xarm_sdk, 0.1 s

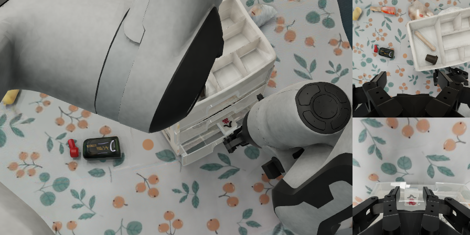R 398 -174 64, 30 9 -95, -29 96 0, 41. L 420 -27 335, 19 1 -98, 7 -100 0, 85. Camera 118 39 876, 39 -11 -91, -26 -97 0
right.set_servo_cartesian([398.1, -173.8, 64.3, -179.8, 18.5, -163.3])
right.set_gripper_position(406)
left.set_servo_cartesian([420.1, -26.5, 334.7, 180.0, -11.1, 3.8])
left.set_gripper_position(850)

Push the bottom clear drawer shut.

right.set_servo_cartesian([409.5, -169.0, 62.2, -180.0, 19.2, -163.4])
right.set_gripper_position(403)
left.set_servo_cartesian([420.2, -26.5, 334.8, 179.9, -11.1, 3.8])
left.set_gripper_position(847)
